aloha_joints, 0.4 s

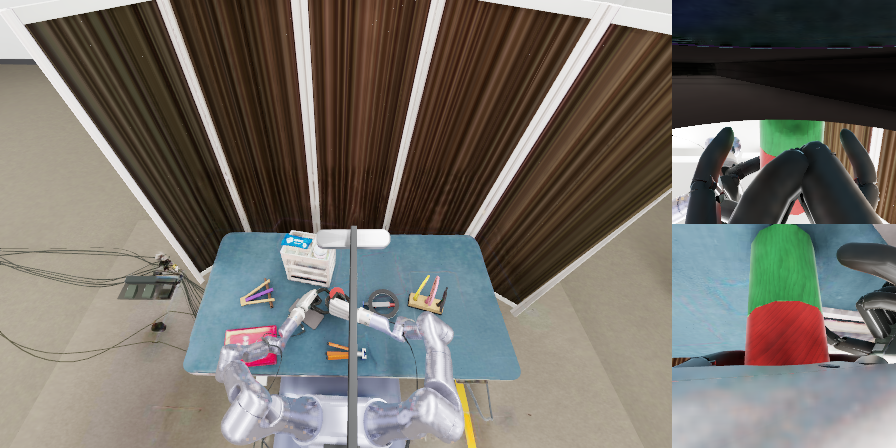R joints 65 -100 0 -61 83 -57 116, 452 26 115, 72 9 -69, -10 99 2, 62, tips -17 89 125, -32 135 145, -31 74 86, -43 74 67, -58 71 57. L joints -37 -109 -24 -60 81 37 331, 448 69 56, 0 -99 -17, 100 0 -1, 85, tips 27 78 136, 43 148 145, 34 77 77, 47 83 63, 62 81 51. Camera -63 18 1289, 62 2 -79, 3 -100 0
[-0.644, -1.901, -0.421, -1.040, 1.408, 0.641, 5.769, 0.90, 0.027, 0.078, 0.136, 0.043, 0.148, 0.145, 0.034, 0.077, 0.077, 0.047, 0.083, 0.063, 0.062, 0.081, 0.051, 1.131, -1.745, -0.007, -1.072, 1.444, -0.987, 2.029, 0.64, -0.017, 0.089, 0.125, -0.032, 0.135, 0.145, -0.031, 0.074, 0.086, -0.043, 0.074, 0.067, -0.058, 0.071, 0.057]

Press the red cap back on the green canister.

[-0.647, -1.881, -0.411, -1.036, 1.400, 0.654, 5.763, 0.96, 0.027, 0.078, 0.136, 0.043, 0.147, 0.145, 0.034, 0.077, 0.077, 0.047, 0.083, 0.063, 0.062, 0.081, 0.051, 1.111, -1.635, 0.016, -1.307, 1.492, -0.945, 1.890, 0.86, -0.019, 0.085, 0.130, -0.032, 0.142, 0.144, -0.031, 0.074, 0.086, -0.043, 0.074, 0.067, -0.058, 0.071, 0.057]
